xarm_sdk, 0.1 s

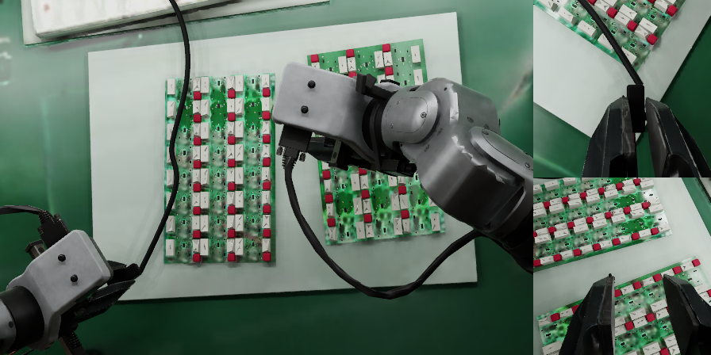R 301 80 62, 26 62 -74, 92 -40 -1, 34. L 196 283 46, 23 -51 -83, -90 -44 3, 11. Camera 139 -28 873, 15 19 -97, -14 -97 -21
right.set_servo_cartesian([300.8, 80.1, 62.4, -178.9, -42.1, 65.7])
right.set_gripper_position(361)
left.set_servo_cartesian([196.1, 283.1, 45.9, 178.0, -34.1, -62.7])
left.set_gripper_position(118)

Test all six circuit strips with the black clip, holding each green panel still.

right.set_servo_cartesian([298.1, 81.5, 71.6, -179.3, -43.3, 67.0])
right.set_gripper_position(385)
left.set_servo_cartesian([201.8, 317.7, 53.6, 179.6, -34.7, -52.7])
left.set_gripper_position(0)
